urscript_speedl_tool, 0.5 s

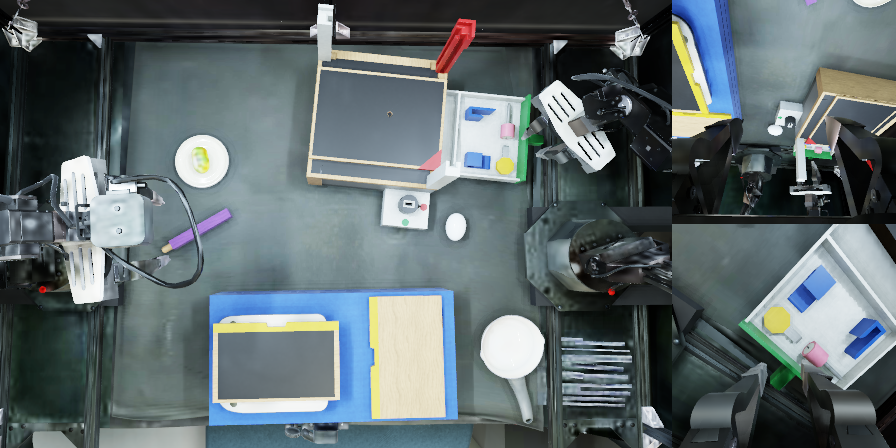R 370 761 201, -12 99 2, -62 -9 78, 31. L -209 556 34, 49 87 6, -12 0 99, 64. Camera 848, 2 100 8, 100 -2 0

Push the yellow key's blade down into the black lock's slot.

speedl(in_tool([0.023, 0.012, 0.013, 0.07, -0.11, -0.72]), a=5) # right
rq_move(136) # right
speedl(in_tool([0.000, 0.000, 0.000, 0.00, 0.00, 0.00]), a=5) # left
rq_move(0) # left
